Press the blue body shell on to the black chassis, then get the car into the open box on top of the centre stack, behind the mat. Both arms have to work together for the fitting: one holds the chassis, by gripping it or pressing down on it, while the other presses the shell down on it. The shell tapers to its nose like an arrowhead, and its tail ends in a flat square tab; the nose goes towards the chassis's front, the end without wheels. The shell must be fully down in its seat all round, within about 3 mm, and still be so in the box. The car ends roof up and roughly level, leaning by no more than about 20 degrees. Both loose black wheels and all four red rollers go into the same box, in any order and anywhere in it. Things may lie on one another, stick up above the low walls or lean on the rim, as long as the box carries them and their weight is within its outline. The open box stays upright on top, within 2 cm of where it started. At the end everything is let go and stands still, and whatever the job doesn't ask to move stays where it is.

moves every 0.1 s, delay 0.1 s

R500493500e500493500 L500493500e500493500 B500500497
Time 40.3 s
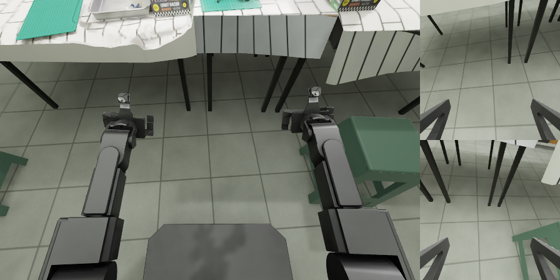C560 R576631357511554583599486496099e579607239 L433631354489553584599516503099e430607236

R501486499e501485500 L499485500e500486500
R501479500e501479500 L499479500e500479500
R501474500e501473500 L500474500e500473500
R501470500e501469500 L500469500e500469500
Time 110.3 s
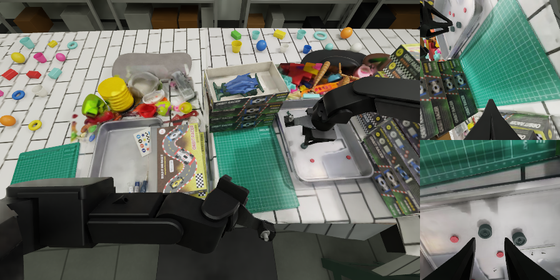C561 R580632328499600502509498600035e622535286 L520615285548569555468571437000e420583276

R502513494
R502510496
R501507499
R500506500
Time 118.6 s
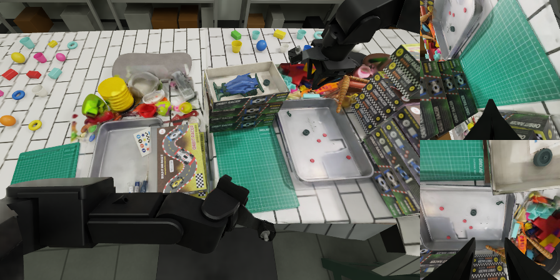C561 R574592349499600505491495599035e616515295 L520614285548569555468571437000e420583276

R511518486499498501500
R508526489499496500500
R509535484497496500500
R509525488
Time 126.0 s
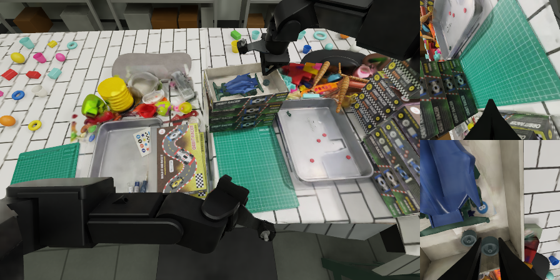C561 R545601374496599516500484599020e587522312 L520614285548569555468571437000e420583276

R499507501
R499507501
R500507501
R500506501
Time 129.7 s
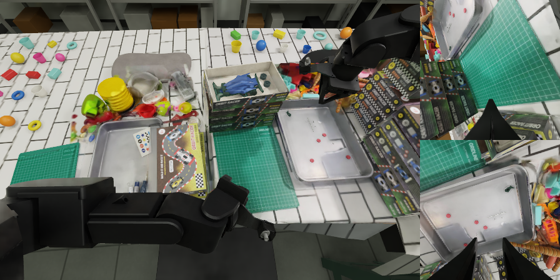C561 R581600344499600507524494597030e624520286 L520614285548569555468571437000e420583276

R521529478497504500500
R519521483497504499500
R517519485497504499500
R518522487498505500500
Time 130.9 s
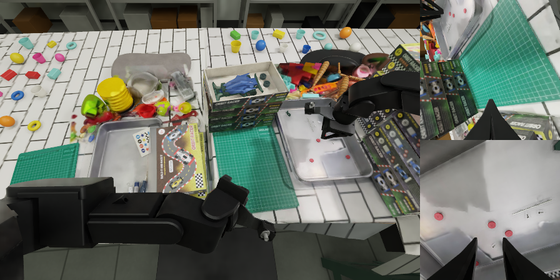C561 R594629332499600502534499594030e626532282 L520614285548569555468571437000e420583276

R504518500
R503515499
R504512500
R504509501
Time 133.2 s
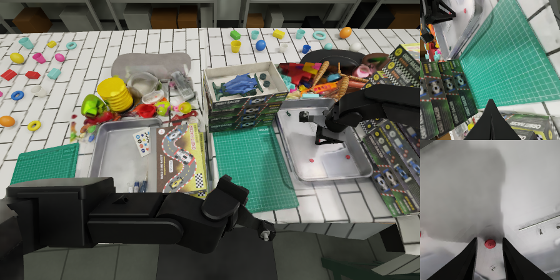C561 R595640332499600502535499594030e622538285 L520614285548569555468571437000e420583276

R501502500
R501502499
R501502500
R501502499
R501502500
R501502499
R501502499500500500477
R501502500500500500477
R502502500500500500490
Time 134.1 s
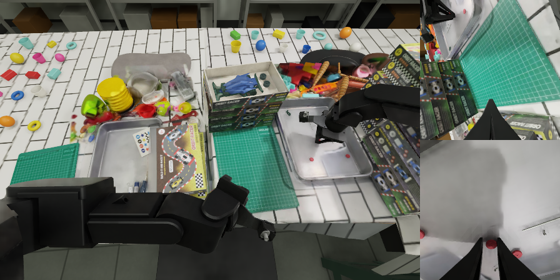C561 R595640332499600502534499594015e622538285 L520614285548569555468571437000e420583276

R501502499
R502502499
R501502499
R502502499500501499504
R502502499
R501502499
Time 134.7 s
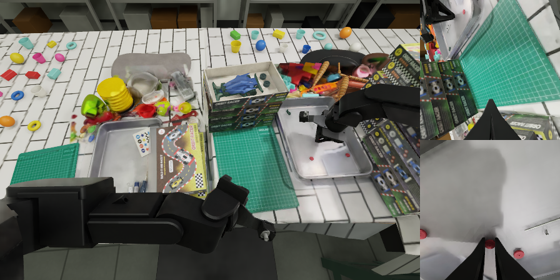C561 R595640333498600502534498594012e622538285 L520614285548569555468571437000e420583276

R500502498
R500502498
R500502498
R500502498
R500502498
R500487498
R500473498
R496459500
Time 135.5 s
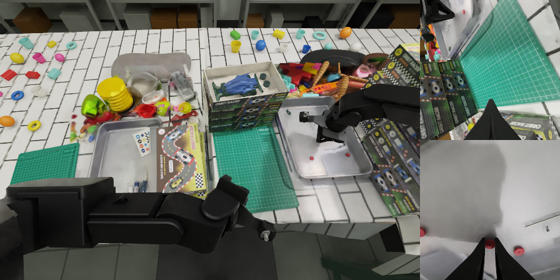C561 R596639331501600500535499594012e623537284 L520614285548569555468571437000e420583276

R497449506502499503500
R491448508502498503500
R486449509503497503500
R477445513503494503500
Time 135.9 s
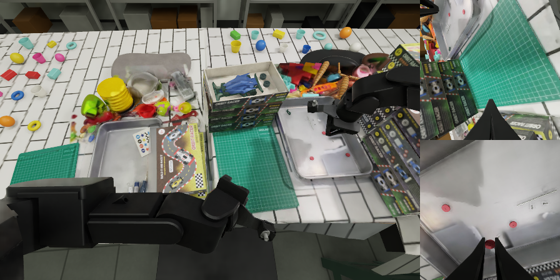C561 R595624331502600499535501594012e627529281 L520614285548569555468571437000e420583276

R472440515503492503500
R467438520504491503500
R465440519503490503500
R457449521503489503500
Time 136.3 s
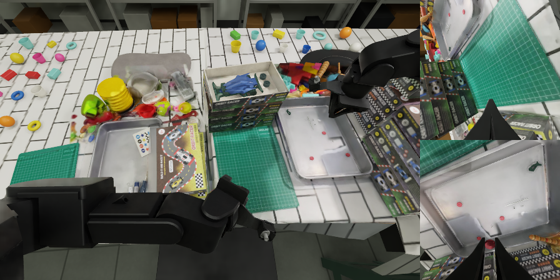C561 R588604335502600499527501596012e627521283 L520614285548569555468571437000e420583276

R450455524504489503500
R451469522503491503500
R458480521502493503500
R465486519501494502500
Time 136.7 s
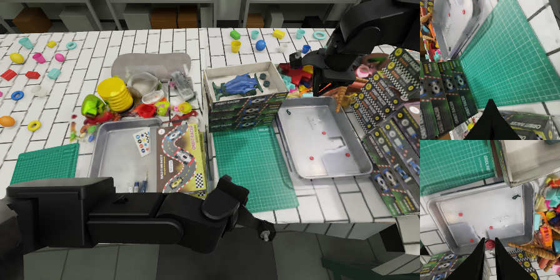C561 R569592344500600500512500599012e619516292 L520614285548569555468571437000e420583276

R480488515502497501500
R478489516502498502500e482489515
R473491518501497501500e476489518
R466491521501495500500
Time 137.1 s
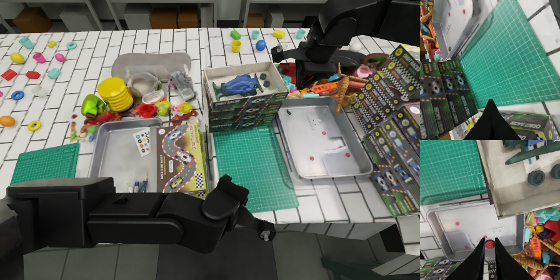C561 R561591348500600501508499600012e612515298 L520614285548569555468571437000e420583276

R474492513501496502500
R482503512501498501500
R483510514501498501500
R477513515501497500500
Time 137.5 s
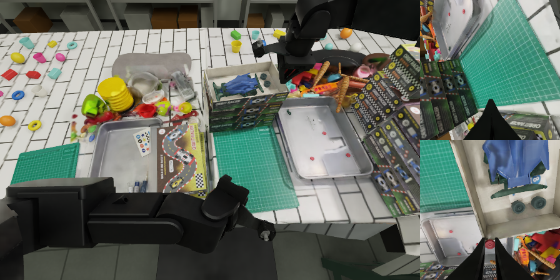C561 R551591354499600502503498600012e602515305 L520614285548569555468571437000e420583276

R482511507
R495511503
R502512502
R503514500
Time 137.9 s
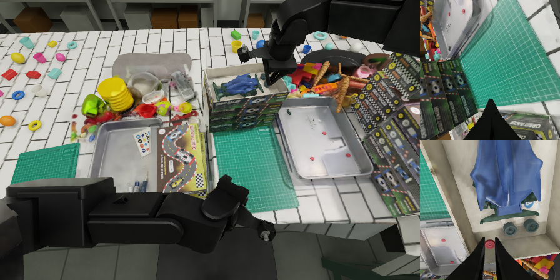C561 R545597357500600503500497600012e595518308 L520614285548569555468571437000e420583276

R501512500
R499507501
R499505501
R499505500
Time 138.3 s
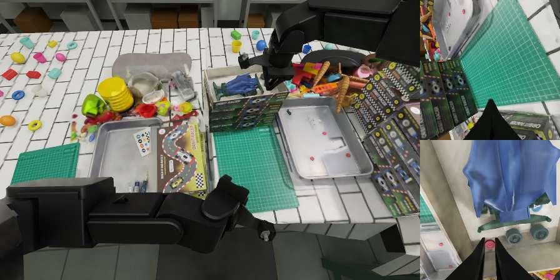C561 R546602357500600503501497600012e595521309 L520614285548569555468571437000e420583276

R500506499
R499506499
R499504500
hold
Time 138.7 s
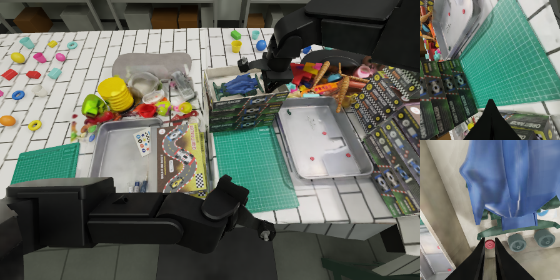C561 R546605357499600503501497600012e594523309 L520614285548569555468571437000e420583276

hold
hold
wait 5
R500497500500500500518
R500497500500500500518
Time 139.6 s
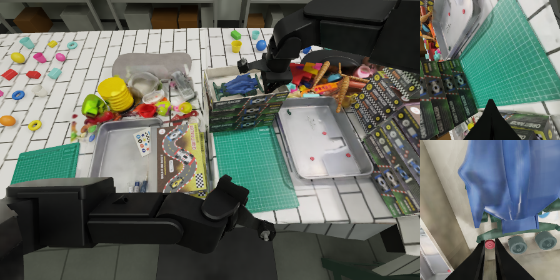C561 R546605357499600502501498600015e594523309 L520614285548569555468571437000e420583276

R500490500500500501511
R500484499
R502464498
R506448495
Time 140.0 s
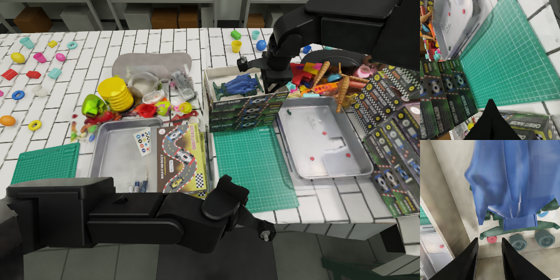C561 R545602356499600501501499600028e595521308 L520614285548569555468571437000e420583276

R516460487502501500500
R521481478501503501500
R524497467498504501500
R515501476
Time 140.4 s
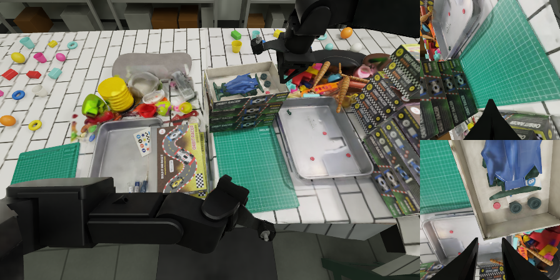C561 R553589352500600503506497600028e605514303 L520614285548569555468571437000e420583276

R511508476498501501500
R514516475498504501500e518502486
R523522468498505501500e524504481
R520515477498503499500
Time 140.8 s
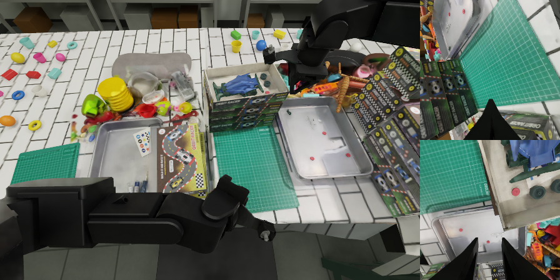C561 R559592344498600502512498599028e613514298 L520614285548569555468571437000e420583276

R514517478498502500500
R513522479499503500500
R519528472497504500500
R516521478497503499500
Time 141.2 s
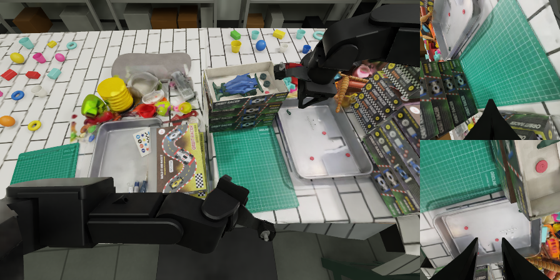C561 R565599337498600502518499598028e619517292 L520614285548569555468571437000e420583276

R513519480498502499500
R514521480500503500500
R520528473498505500500
R516522477497503500500
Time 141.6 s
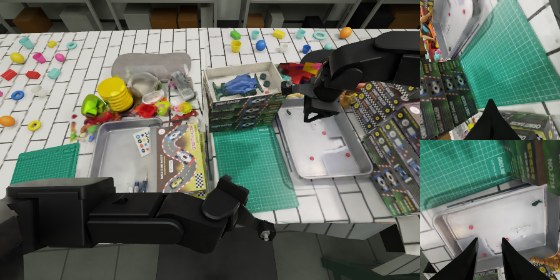C561 R571607331499600501523499597028e623520288 L520614285548569555468571437000e420583276

R513519480498502500500
R514521480499504500500
R520527473498505500500
R516521477497503499500
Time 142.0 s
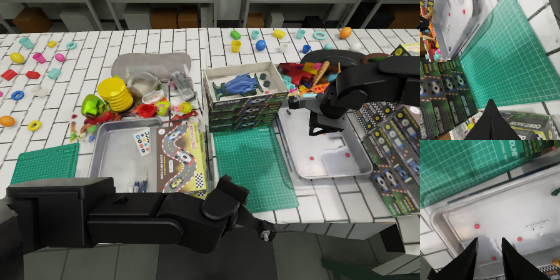C561 R577616325498600501529500596028e626524283 L520614285548569555468571437000e420583276

R512521481498503500500
R510525484499503501500
R516530479497504499500
R517525484498503498500
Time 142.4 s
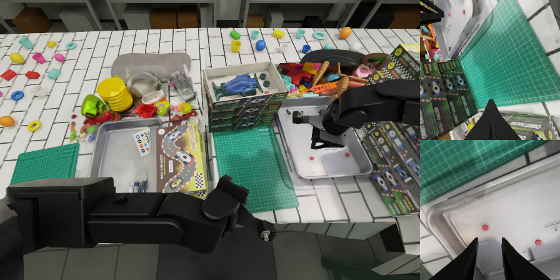C561 R580625318497600499532502595028e628528280 L520614285548569555468571437000e420583276

R513520494499502498500
R509518498
R507519498
R501517497
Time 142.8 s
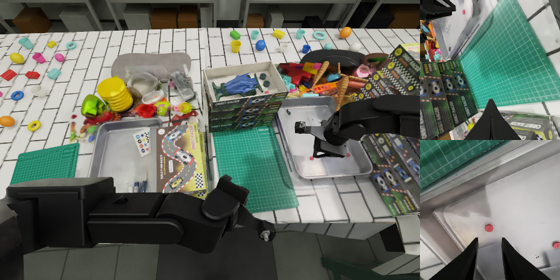C561 R585633316498600498535502594028e628531280 L520614285548569555468571437000e420583276

R500514499
R502512499
R503511499
R503511498
